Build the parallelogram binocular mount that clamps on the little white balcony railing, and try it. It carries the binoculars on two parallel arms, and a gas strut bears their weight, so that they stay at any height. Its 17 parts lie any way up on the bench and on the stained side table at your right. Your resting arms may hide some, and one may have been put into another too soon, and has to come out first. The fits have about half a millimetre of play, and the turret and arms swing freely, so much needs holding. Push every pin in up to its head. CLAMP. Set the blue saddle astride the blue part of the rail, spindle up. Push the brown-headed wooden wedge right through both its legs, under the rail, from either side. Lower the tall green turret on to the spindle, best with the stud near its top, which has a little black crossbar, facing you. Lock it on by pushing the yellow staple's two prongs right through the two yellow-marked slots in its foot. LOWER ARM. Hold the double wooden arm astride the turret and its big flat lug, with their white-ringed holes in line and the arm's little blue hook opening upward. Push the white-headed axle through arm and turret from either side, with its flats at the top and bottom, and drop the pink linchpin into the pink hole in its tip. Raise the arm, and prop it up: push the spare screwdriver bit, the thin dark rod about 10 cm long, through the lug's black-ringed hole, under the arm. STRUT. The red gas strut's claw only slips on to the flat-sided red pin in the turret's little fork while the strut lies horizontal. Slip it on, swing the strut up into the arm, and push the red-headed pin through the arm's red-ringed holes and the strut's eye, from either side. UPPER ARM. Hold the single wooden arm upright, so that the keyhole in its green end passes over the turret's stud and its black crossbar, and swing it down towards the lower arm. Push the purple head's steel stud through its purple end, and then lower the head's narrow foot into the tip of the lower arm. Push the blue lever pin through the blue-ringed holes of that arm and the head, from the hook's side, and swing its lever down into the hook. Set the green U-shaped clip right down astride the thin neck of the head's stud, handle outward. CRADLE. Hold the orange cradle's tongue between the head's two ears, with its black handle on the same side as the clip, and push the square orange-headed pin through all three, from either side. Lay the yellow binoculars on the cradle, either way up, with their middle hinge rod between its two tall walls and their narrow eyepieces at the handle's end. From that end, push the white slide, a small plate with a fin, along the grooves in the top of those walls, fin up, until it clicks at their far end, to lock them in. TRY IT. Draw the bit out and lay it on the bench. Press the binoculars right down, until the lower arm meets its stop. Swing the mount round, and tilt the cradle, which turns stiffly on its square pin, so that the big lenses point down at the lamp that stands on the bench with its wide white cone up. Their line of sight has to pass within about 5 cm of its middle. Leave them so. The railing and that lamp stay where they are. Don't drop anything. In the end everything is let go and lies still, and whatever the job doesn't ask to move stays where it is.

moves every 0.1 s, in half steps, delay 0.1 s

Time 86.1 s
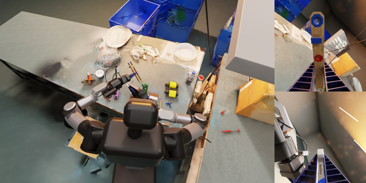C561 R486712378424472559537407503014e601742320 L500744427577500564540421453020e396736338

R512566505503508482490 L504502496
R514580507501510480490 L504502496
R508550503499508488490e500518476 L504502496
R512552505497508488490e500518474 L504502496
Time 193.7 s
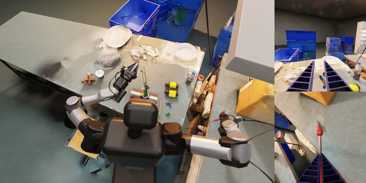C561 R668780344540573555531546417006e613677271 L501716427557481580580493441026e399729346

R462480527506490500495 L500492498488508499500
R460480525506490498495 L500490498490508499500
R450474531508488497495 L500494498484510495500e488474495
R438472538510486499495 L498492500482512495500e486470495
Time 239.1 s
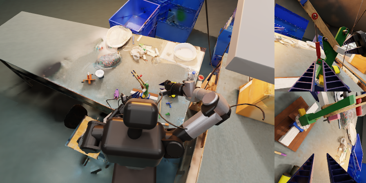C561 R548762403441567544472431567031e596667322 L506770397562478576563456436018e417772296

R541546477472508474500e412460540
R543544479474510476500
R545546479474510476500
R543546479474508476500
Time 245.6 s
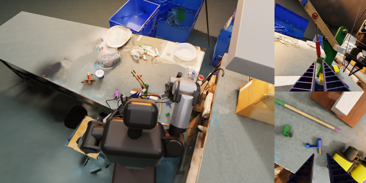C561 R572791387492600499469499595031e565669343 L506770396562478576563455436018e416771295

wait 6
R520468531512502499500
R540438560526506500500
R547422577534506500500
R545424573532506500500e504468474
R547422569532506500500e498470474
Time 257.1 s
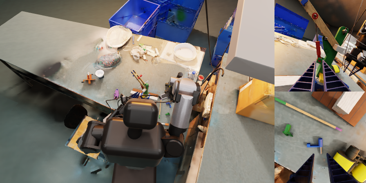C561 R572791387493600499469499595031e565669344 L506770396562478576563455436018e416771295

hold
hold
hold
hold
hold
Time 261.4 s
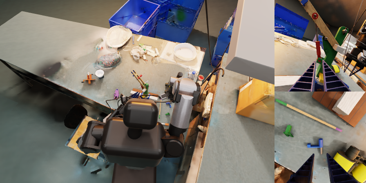C561 R572791387492600498469499595031e565669344 L506770396562478576563455436018e416771295

hold
hold
hold
R498502502
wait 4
R500480500e495488492
R502440502e489466479
R502428502e488460473
R502462500e493478484
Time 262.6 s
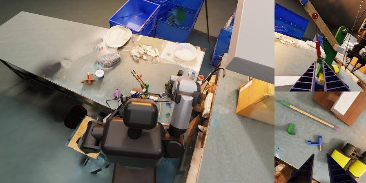C561 R572784388493600499469499595031e564666342 L506770396562478576563455436018e416771295

R502492496
R500500494
hold
hold
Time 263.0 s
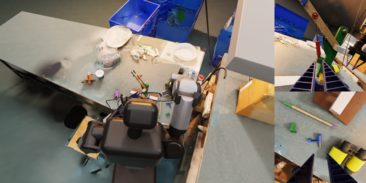C561 R572781387493600499469499595031e563663340 L506770396562478576563455436018e416771295

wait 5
R502460500
R504422502
R507404508
R509404507
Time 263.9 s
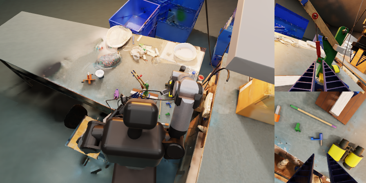C561 R572771386493600497469500595031e562659337 L506770396562478576563455436018e416771295

R505472508e489492493
R502542506e493518520
R502564496
R498564496
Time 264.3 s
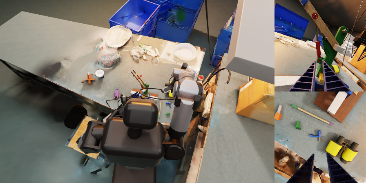C561 R573769388493600499469499595031e561657335 L506770396562478576563455436018e416771295

R496566498
R496562494
R496536498
R498528500
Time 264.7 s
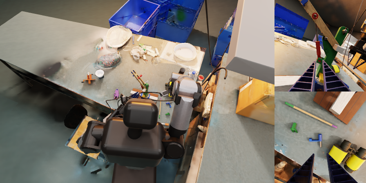C561 R573780387493600498469499595031e563663340 L506770396562478576563455436018e416771295

R498532502
R498532500
R498524500
R500520502
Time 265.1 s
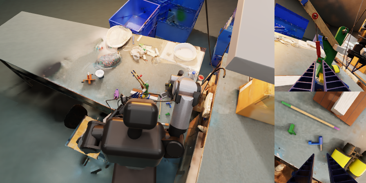C561 R572786387493600498469499595031e564666342 L506770396562478576563455436018e416771295

R500518502
R500516502
R498516504
R498516504
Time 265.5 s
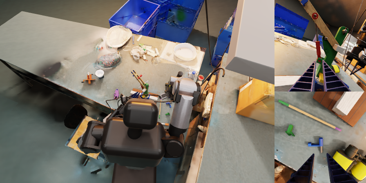C561 R572789387493600498469500595031e564668343 L506770396562478576563455436018e416771295

R500512504
R500504504
hold
hold
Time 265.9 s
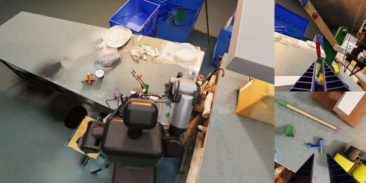C561 R572791387492600498469499595031e565669344 L506770396562478576563455436018e416771295

hold
hold
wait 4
R502480500e498490494
R502442502e491468479
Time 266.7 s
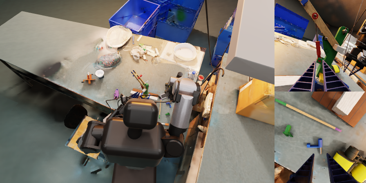C561 R572791387493600498469499595031e564668343 L506770396562478576563455436018e416771295

R502432504e488462475
R500462502e493480486
R500490498
hold
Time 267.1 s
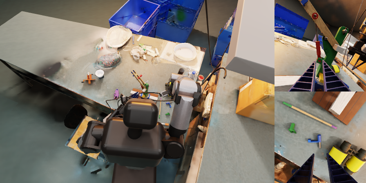C561 R572781388493600499469499595031e563664340 L506770396562478576563455436018e416771295

hold
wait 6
R500500500500502502500e504500500
R498500498503506510500e518498495
R494498496505512520500e539494485
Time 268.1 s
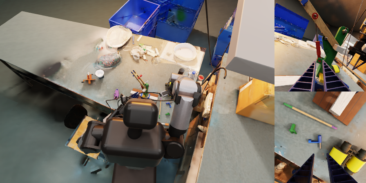C561 R572781387491600499470498595031e564663340 L506770396562478576563455436018e416771295

R494496496510520525500e557494476
R490492499514526533500e570494467
R490488499517532539500e581498459
R494484502519536543500e589504450
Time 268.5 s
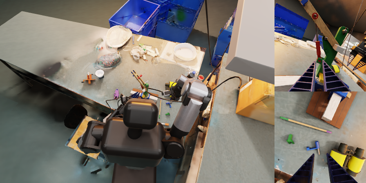C561 R569780387471595510487486598031e576663334 L506770396562478576563455436018e416771295

R496482504519540545500e594512442
R502480504519546545500e598520431
R508480503519550545500e595530422
R512484499517550543500e589540418
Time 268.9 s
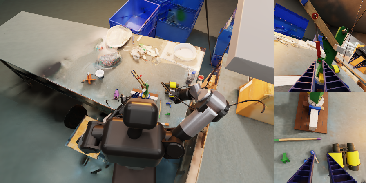C561 R569776388449578536524473593031e595666321 L506770396562478576563455436018e416771295

R514488493513550541500e581548415
R509494487509550542500e570556413
R505500484505546542500e560564414
R499504478501542540500e549568417
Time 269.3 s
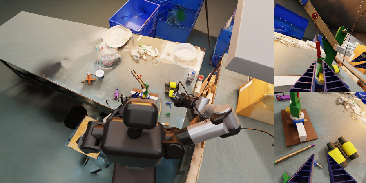C561 R572773387446557562563478575031e611676304 L506770396562478576563455436018e416771295

R494506476498538536500e537566423
R484506477496530532500e526562432
R481506479496524530500e518556443
R481504481496518524500e511548453
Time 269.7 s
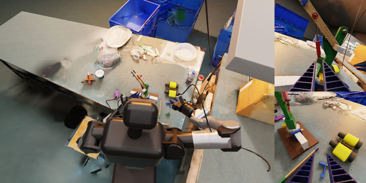C561 R570774383451545575583498556031e619689289 L506770396562478576563455436018e416771295

R483504485497512518500e506536466
R489500493499508510500e503522482
R496502496498504504500e501508492
hold
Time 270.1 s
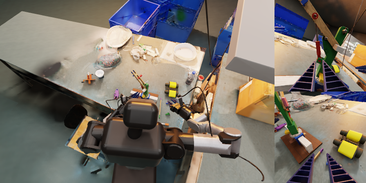C561 R567775381452541578587508549031e620695283 L506770396562478576563455436018e416771295

hold
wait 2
R500500502e500500502
Re500500504
R500498506500502502500e500500506
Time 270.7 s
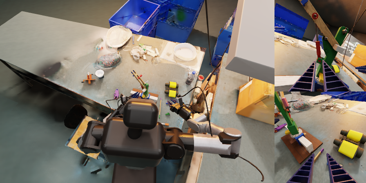C561 R567775381452541578587509549031e620696283 L506770396562478576563455436018e416771295

R499496508e501500508
R497494512500504502500e501500508
R497496514498504504500e501500510
R495494514498504504500e501500512
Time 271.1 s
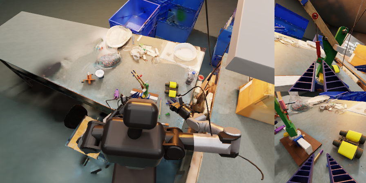C561 R567774382454540579588511546031e620696284 L506770396562478576563455436018e416771295

R499494516498506502500e501498512
R497496514498506502500e499498514
R495496514496506502500e499498514
R497496516496506504500e499496514
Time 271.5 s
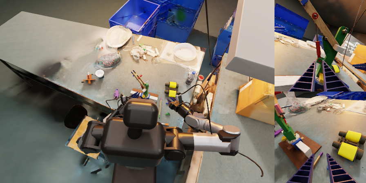C561 R567773385456541580590513542031e620696286 L506770396562478576563455436018e416771295

R497496514496506502500e499494516
R501498514494508502500e499494514
R499498512494506502500e499492514
R503500510492506501500e497490514
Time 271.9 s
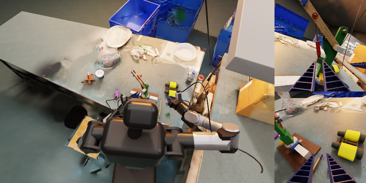C561 R566773388460543581591517537031e620695289 L506770396562478576563455436018e416771295

R505500508492508501500e497490512
R503500508492506501500e497490510
R504502506492506501500e497490510
R506502504490508501500e497488508
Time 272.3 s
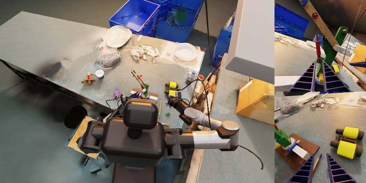C561 R567774390463548580593520531031e620693292 L506770396562478576563455436018e416771295

R506502500490508501500e496486506
R506498500492506501500e496486504
R508500497490506501500e496488502
R506502496490506501500e496488502
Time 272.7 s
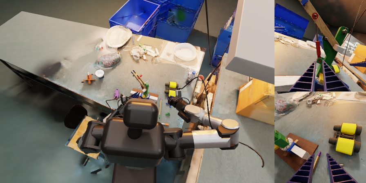C561 R568775389467553578594523524031e619691293 L506770396562478576563455436018e416771295

R502500494490506501500e498490502
R504500494492506501500e498488500
R504498494492504503500e498490498
R503500492492504503500e498490498
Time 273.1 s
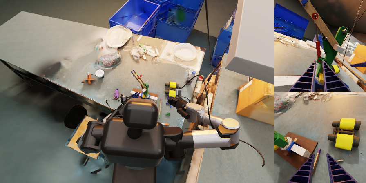C561 R568775388469559575595526519031e619689293 L506770396562478576563455436018e416771295

R502498494494504502500e498492498
R502498494494504502500e498492498
R502498494494504502500e498492498
R500498496494502502500e498494498
